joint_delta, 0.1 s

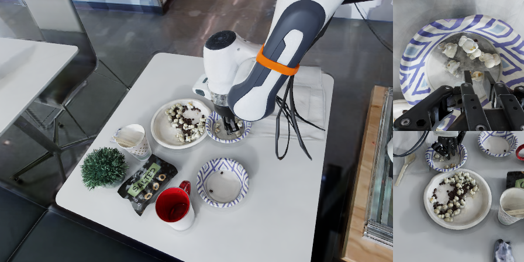R joints 17 25 -6 -134 4 159 -34, 501 93 25, 0 -1 -100, -68 73 -1, 21. Camera 288 506 686, 38 -45 -81, -87 -46 -16

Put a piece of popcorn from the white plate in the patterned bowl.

R493514509515508498490499
